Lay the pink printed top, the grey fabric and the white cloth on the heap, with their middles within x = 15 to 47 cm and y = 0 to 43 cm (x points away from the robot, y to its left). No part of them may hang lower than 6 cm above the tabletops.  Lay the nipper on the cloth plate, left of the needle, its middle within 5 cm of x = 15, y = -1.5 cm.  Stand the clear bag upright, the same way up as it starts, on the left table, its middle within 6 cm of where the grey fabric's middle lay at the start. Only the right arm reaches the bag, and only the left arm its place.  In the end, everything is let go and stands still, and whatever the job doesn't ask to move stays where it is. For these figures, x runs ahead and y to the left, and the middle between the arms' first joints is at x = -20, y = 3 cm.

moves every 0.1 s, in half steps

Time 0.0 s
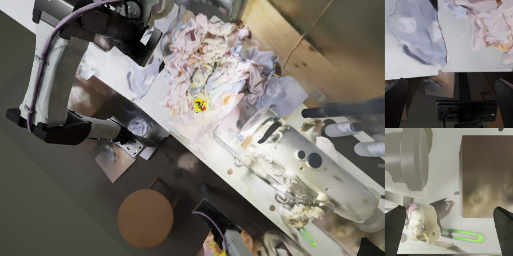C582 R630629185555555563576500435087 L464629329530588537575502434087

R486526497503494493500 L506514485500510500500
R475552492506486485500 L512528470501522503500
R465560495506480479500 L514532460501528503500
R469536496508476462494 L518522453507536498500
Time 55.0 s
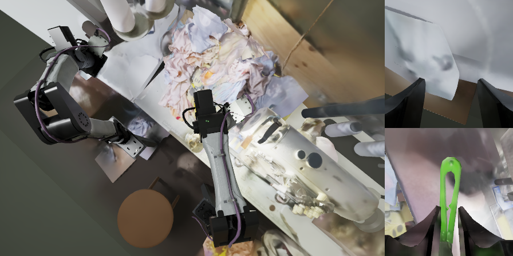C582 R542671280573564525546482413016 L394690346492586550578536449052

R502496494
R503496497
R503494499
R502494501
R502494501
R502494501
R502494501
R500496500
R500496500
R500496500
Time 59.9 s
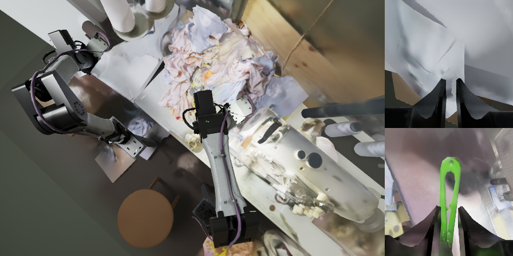C582 R543671279573564524545481413016 L388695349491585552574541446009

L525378491508500480492
L525358503517500479492
L528356505517500479492
L532362500516502476492
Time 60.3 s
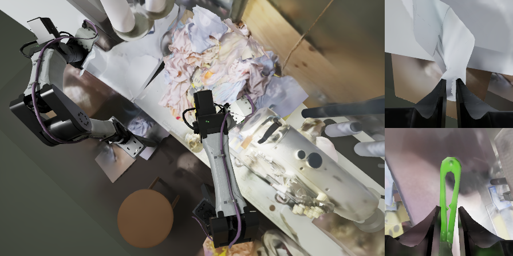C582 R543671279573564524545481413016 L389678349497584554577537448009

L536364497517502474492
L537362493517502474492
L533394494514500480492
L527426496512502485492
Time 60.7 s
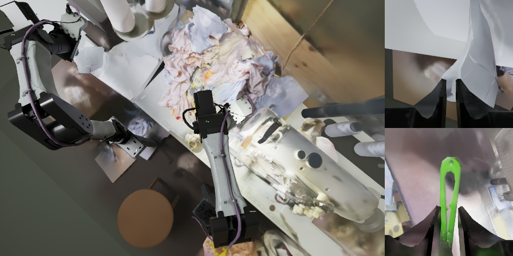C582 R543671279573564524545481413016 L392664349504582557580531449009

L525454497510502491492
L517458500511500494492
L510454506514500497492
L509454510516500498492
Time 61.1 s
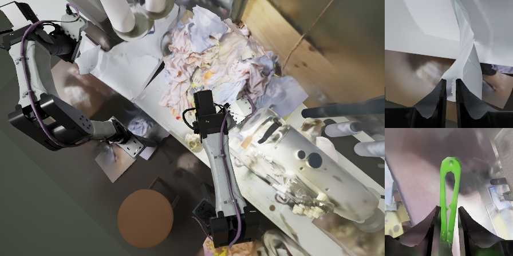C582 R543671279573564524545481413016 L393665347507583555581528449009

L506456511515500500492
L503464510513500501492
L502482507506500500492
L499496504
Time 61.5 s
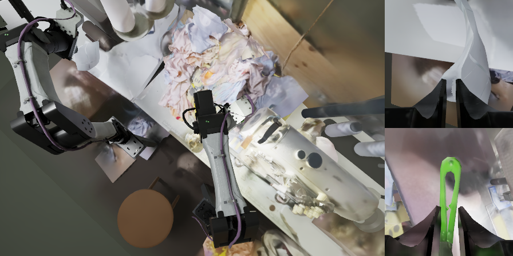C582 R543671279573564524545481413016 L394659349507579561581531451009

hold
hold
hold
hold
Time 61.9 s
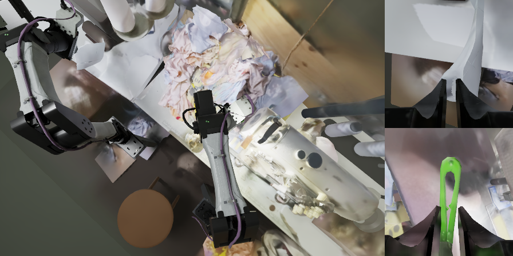C582 R543671279573564524545481413016 L394659349507579561581531451009

hold
hold
hold
hold
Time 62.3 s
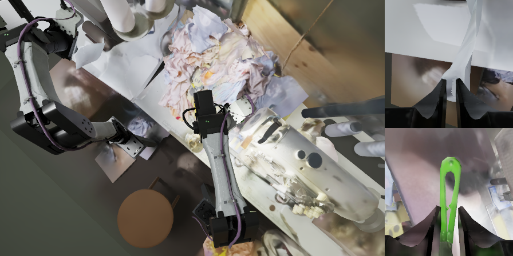C582 R543671279573564524545481413016 L394659349507579561581531451009

hold
hold
hold
hold
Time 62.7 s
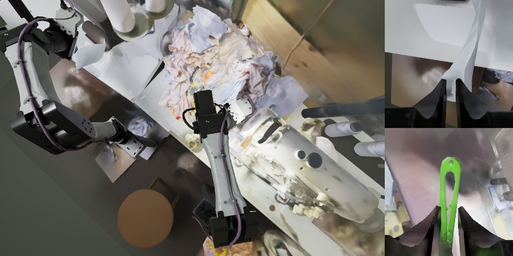C582 R543671279573564524545481413016 L394658349507579561581531451009

hold
hold
hold
hold
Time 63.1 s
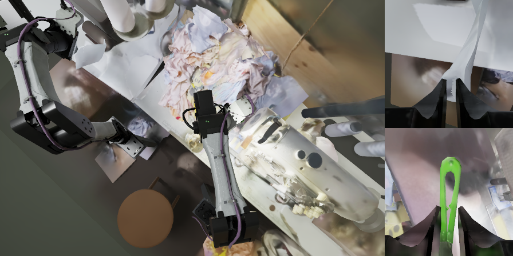C582 R543670279573564524545481413016 L394659349507579561581531451009

hold
hold
hold
R500500500500500500530 L523482492503510503493
R500500500500500500530 L545464483507518505493
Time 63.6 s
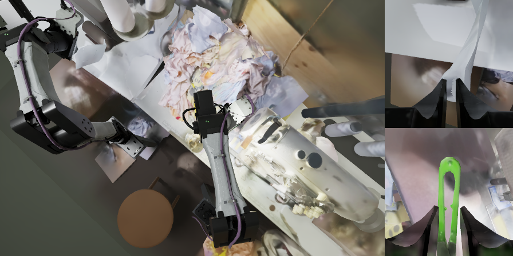C582 R543670279573564524545481413032 L394659348507579561581531450009

R500500500500500500524 L564446474509526506493
L562446475509526506493
L567442473509528504493
L574446469507530503493
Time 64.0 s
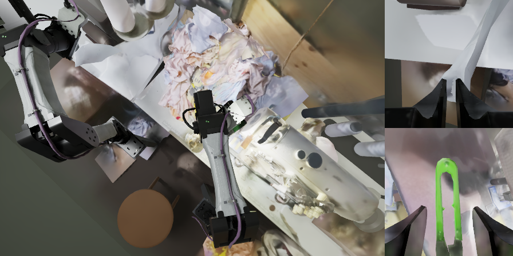C582 R543670279573564524545481413045 L400652347510577564576536445009

L585444465507534503493
L571454468507528503493
R496492500 L569452467507528503493
R492482499 L572454464506530502493
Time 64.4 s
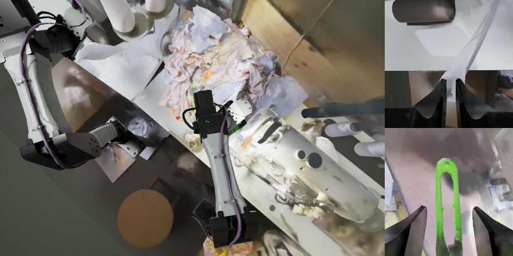C582 R543670279573564524545481413045 L410643343517574565567540437009

R490474498 L584446462507534503493
R494472498 L567456466508528501493
R490468498 L569456462507528503493
R486468497 L573458462506530502493
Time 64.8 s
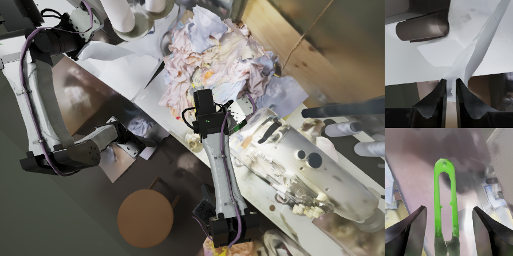C582 R542668279573564524545481413045 L420636340524572565557544431009

R484464496 L584452460507534503493
R486470497 L561462464507524503493
R490474494 L559464459507522505493
R488472493 L564464458509524506493
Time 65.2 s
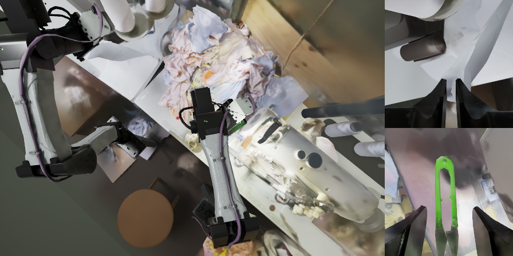C582 R541664279573564524545482413045 L431630337533570564546548425009

R484468496 L575456457512526507493
R486474497 L549466463510516506493
R471486491501500496500 L544466464510512506493
R455498482502498494500 L549466463512512507493
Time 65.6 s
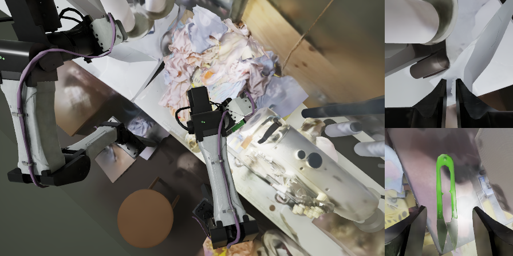C582 R538660278573563526546483413045 L442624333540567563533554422009

R440500478504498495500 L565462461516518508493
R457502479 L541468467515510506493
R470504462502500494500 L535464471517506507493
R476506447504500495500 L541462473519506507493
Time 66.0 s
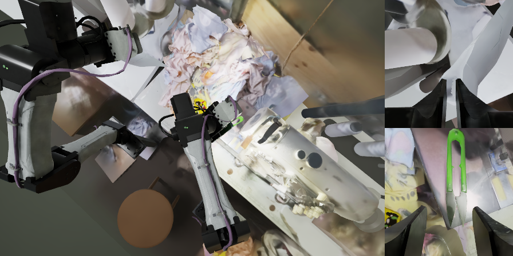C582 R530661275573561530548484414045 L453619328545565561521559422009

R472506435506498496500 L559456470521512506493
R473498455509496499500 L536464480518504503493
R481500450511496500500 L534462485518500503493
R491508441511496500500 L542460486520502504493
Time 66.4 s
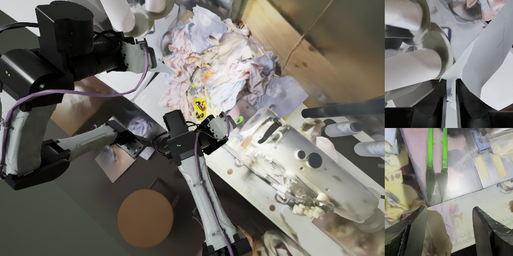C582 R527661265573560533551485415045 L463615323550562560510565425009

R492512428513494501500 L561452481525510503493
R488506454513494501500 L540464492518504503493
R498504456514496503500 L540466496521502502493
R507510449513496505500 L552462495523506501493
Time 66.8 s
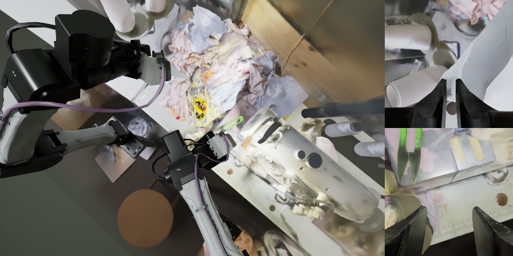C582 R527663254571559538554489417045 L472611319554560559499571429009

R514514432511494504500 L567458488525512501493
R522508433510496508500 L573458494526512499493
R530506439506498511500 L573460501529512498493
R538510442502498512500 L572462503529512498493
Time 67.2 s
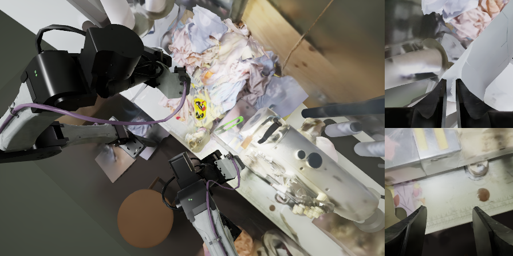C582 R532663242569558543556495417045 L485609315558557557488576436009

R541514441496498511500 L579468507529512497493
R544518442493498512500 L585470512530512495493
R542520443490496513500 L591474514529510492493
R524520460489494511500 L568478514524506492493
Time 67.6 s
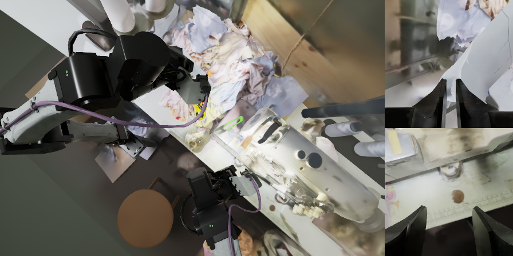C582 R540663232568560543554498416045 L496607315563553557483581444009

R524518462489492511500 L568492518522508494493
R527520459489490513500 L570504523524510494493
R538522448490490513500 L586516527525512497493
R520516465491488512500 L571514522520510497493
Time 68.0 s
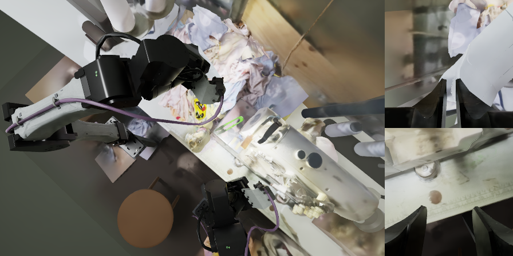C582 R549664222566563541553500415045 L508609318566548558480585452009

R500514489492486510500 L572516524519512495493
R486514509491486507500 L573516527518514492493
R484516513493490508500 L583526530518516492493
R486514514494492509500 L566520524516512493493
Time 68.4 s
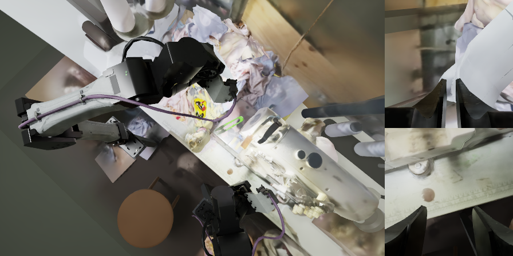C582 R549664220564564542556499417045 L518614322569544557477588459009

R487514512495494507500 L560528528511512494493
R487512512495494507500 L558528533509510493493
R489512511496496505500 L561538541507510492492
R493508508 L562554544507512494493
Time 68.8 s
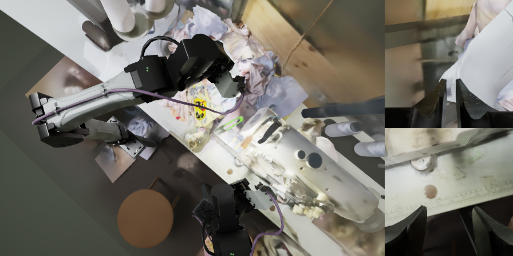C582 R548665221562566542557498418045 L524619327571543556477589461009

R496504505 L560562543504512495493
L554554538505512493493
L551550535505510493493
L547548529504508495493
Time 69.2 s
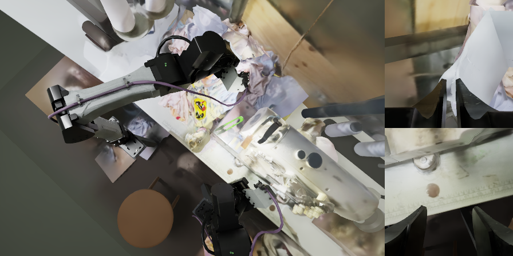C582 R548666222561567543558499419045 L532629335573543553476589461009

L541546527501506496493
L528534515501506496493
L520532514
L516532513
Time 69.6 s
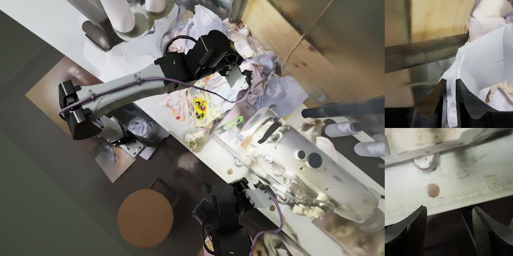C582 R548666222561567543558499419045 L536633338575542552477589461009

L516536515
L515540512501502503493
L511540511
L509536510
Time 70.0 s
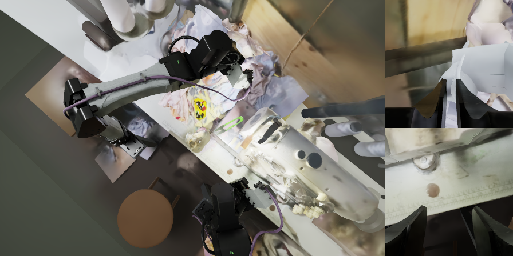C582 R548666222561567543558499419045 L538636340575542551476589461009

L509534510
L509534510
L508532507
L507530505
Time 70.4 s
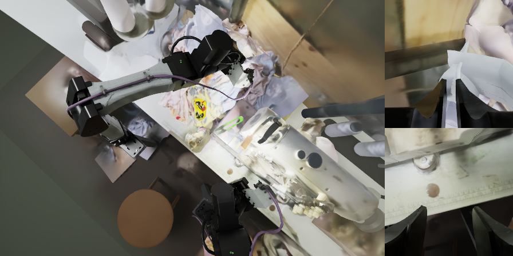C582 R548666222561567543558499419045 L539638341575542551477589461009

L504526501
L502522501
L502522501
L502522501
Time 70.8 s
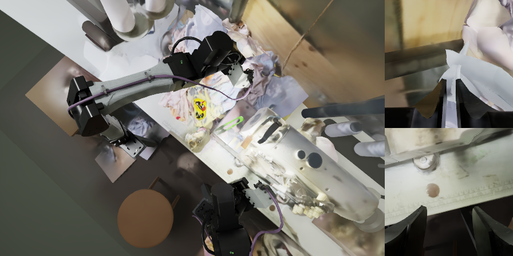C582 R548666222561567543558499419045 L539639341575542551476589461009

L502518501
L502508501
hold
hold
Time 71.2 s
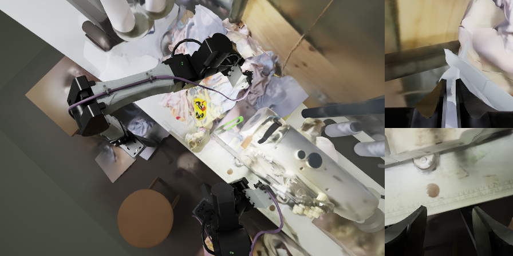C582 R548666222561567543558499419045 L540641341575542551476589462009

hold
hold
R517502483500508500500 L500502500497500501540
R533506466500514500500 L500502500497500501540
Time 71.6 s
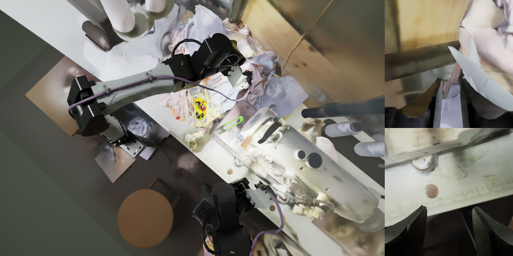C582 R548666221561567542557499418045 L540641341575542551476589462018

R545508451500520500500 L500502500497500501534
R547508447502518501500 L497502501497498501506
R541508450501514503500 L480478490
R537510454499512504500 L463456479
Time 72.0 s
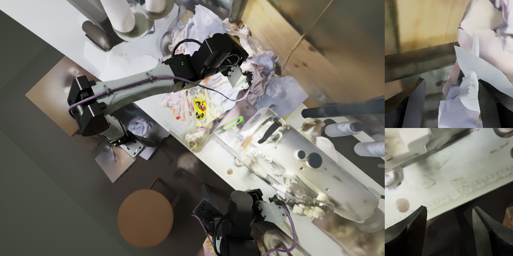C582 R559668210569566529540498408045 L540641341575543550475589462051

R520506478 L466456478
R504502501503492503500 L450432468
R492500516505486504500 L443416458
R491496518507488503500 L452422464
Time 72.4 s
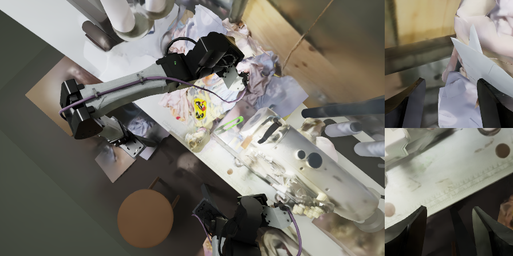C582 R561669207570567525538496407045 L534637338574545550472588461051

R492496516507490503500 L447422453497494492500
R493496517507492503500 L444432441491488494500
R495496513507494503500 L452444447491488494500
R496498509506496502500 L448448436486482492500
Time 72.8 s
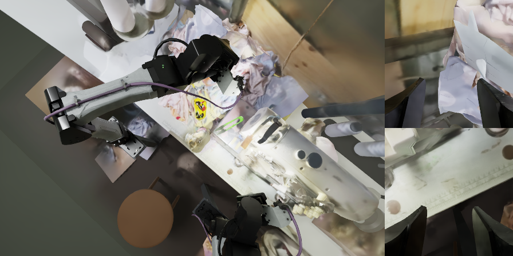C582 R560668209568567529541499409045 L529633331573548549473586457051

R498498506 L441456432478474491500
L445460438478476491500
L440460433476472490500
L433466431474468490500
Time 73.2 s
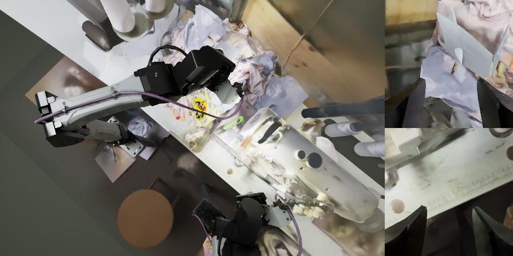C582 R560668209567567531542500409045 L524632322568553550477580445051

L438470435476470490500
L435476429474468490500
L433480431472464489500
L438480439476468490500
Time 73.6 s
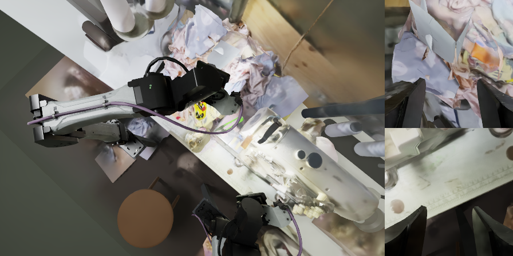C582 R560668209567567531542500409045 L519634310563560549484572432051

L440484440475466486500
L437488441475460482500
L441494438473456476509
L444500441472454472509
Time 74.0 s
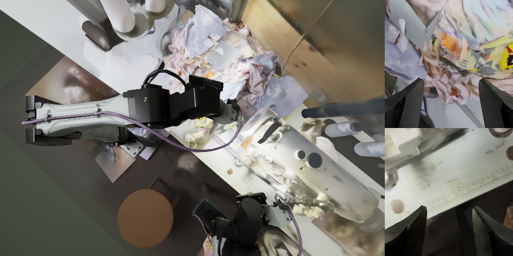C582 R560668209567567531542500409045 L514635300560563550499563422057

L445512448472450472510
L446522451473450475506
L451528450473450475508
L452528453474450473506
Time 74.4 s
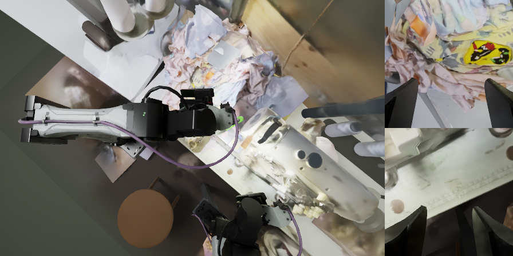C582 R560668209567567531542500409045 L511641291557564552521550416068

L455526456475450471508
L458524460475450471506
L461524463475450471508
L462526466475450471506
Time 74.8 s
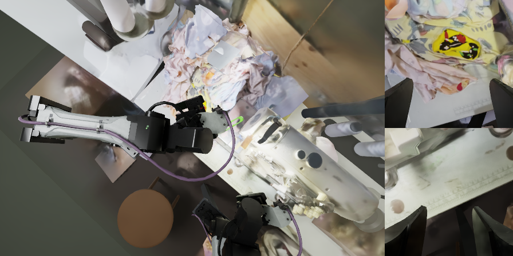C582 R560668209567567531542500409045 L508648283554565554543534416078

L465532465477450472508
L467538463479450472505
L475548466482454476500
L482560469485456479500
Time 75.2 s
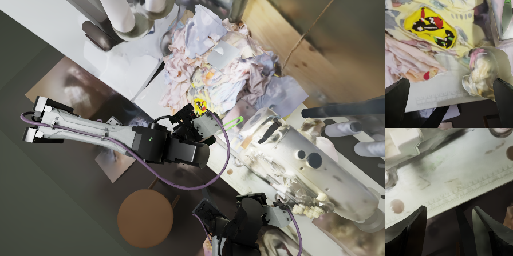C582 R560668209567567531542500409045 L506656275551567555562517423084

L489564474489460485500
L495548481494470487500
L499536487495474485500
L501528492498476484500
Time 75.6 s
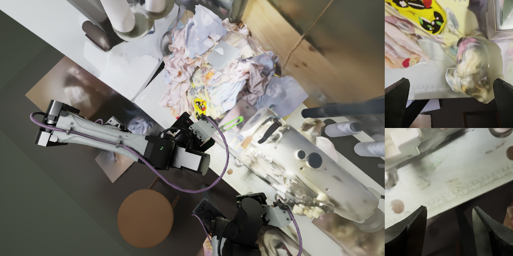C582 R560668209567567531542500409045 L506665271546569556571511430084

L503526493499478487500
L503526493500482489500
L500518496502486490500
L498512499503488493500
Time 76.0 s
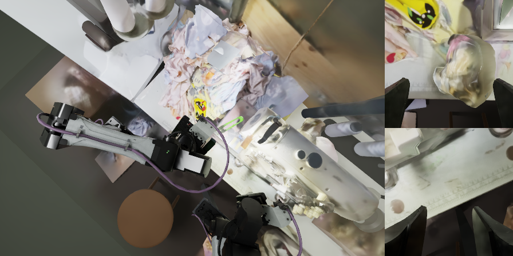C582 R560668209567567531542500409045 L508671269544570557577504436084

L498510499505488493500
L496512500504490495500
L494512500506490496500
L493510502506490496500
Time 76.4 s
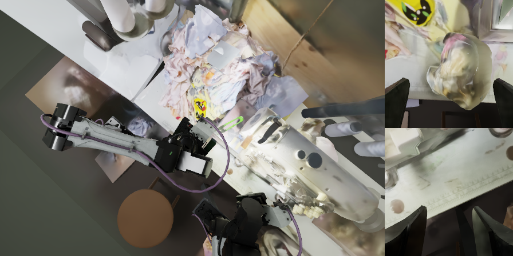C582 R560668209567567531542500409045 L509673268543570557579501439084

L493506502508492497500
L491500505508494497500
L489496506510496497500
L488494508509498499500
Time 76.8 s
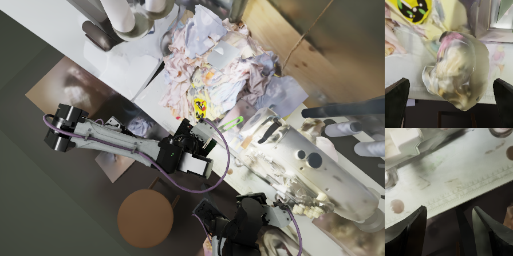C582 R560668209567567531542500409045 L509674267543570557580500440084

L488494508509498499500
L488494508511498500500
L488494508509498499500
L491494507506498500500
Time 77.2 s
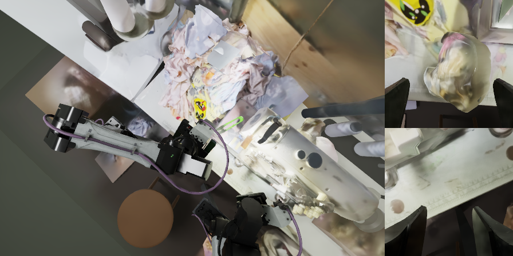C582 R560668209567567531542500409045 L509674268543568559580501440084

L491494507
L494494504
L495494502
L496496500
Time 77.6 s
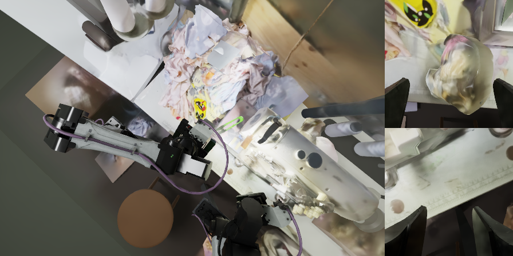C582 R560668209567567531542500409045 L508674268543567561581502441084

L496496499
L498496499
L499496497
L501496498
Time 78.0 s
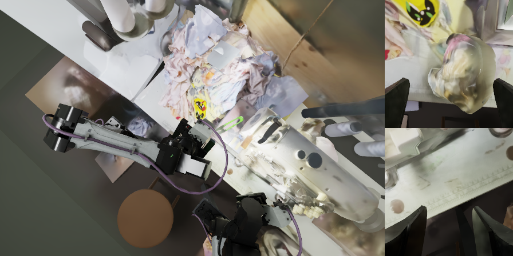C582 R560668209567567531542500409045 L508674268542567561581502441084

L501496498
hold
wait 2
L509526506498506499500
L515554512498512499500
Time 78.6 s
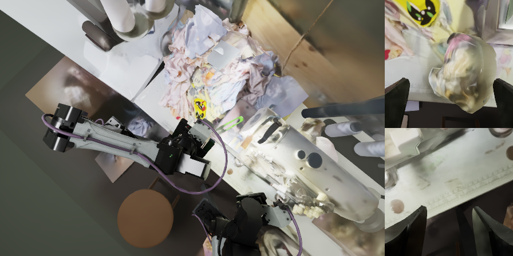C582 R560668209567567531542500409045 L507675269543567561580503440084

L518570516498512499494
L525566512498512499494
L533556509496510494488
L532558506497508497492
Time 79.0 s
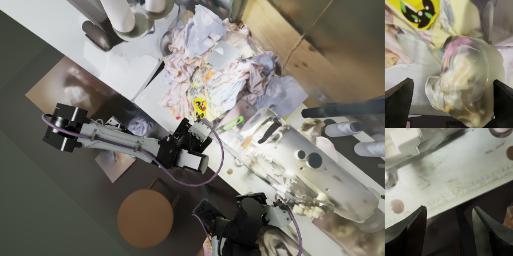C582 R560668209567567531542500409045 L508683271545566560578503438073

L525550503496506499495
L520536499497506501500
L516524498496504500460
L513522501497504503460
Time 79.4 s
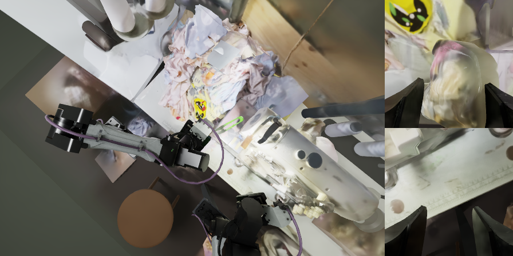C582 R560668209567567531542500409045 L510685271547566559577501437049

L508524501496504505460
L507524498496502505460
L507526498494502504461
L507526498494502504461
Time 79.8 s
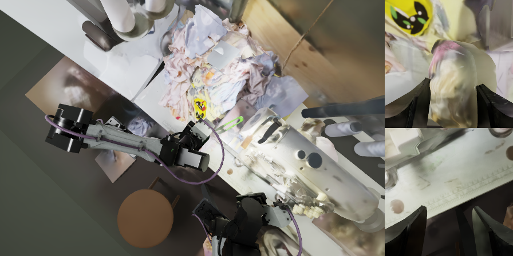C582 R560668209567567531542500409045 L510685272547565559577502436040

L507526498494502504461
L507514498494500504490
L505500498494500504490
L505480498494500504490
